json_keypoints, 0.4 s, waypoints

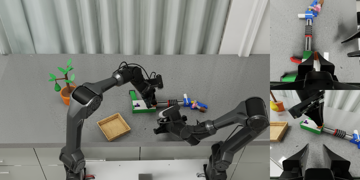R 184 -85 56, 77 38 -51, 46 -89 3, 37. L 286 -47 71, 8 -45 -89, -100 -5 -7, 6. Camera -653 64 1065, 71 -2 -70, -2 -100 0
{"right": {"points": [91.2, -130.6, 117.4, 170.6, -60.0, 54.8, 196.5, -110.4, 56.5]}, "left": {"points": [276.6, 7.0, 177.7, 273.3, -48.0, 70.3, 299.3, -46.7, 72.1]}}

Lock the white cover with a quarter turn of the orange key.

{"right": {"points": [91.2, -130.6, 117.4, 170.3, -59.4, 54.9, 196.8, -110.9, 56.5]}, "left": {"points": [277.6, 18.4, 165.2, 280.9, -41.6, 60.9, 300.7, -40.5, 62.8]}}
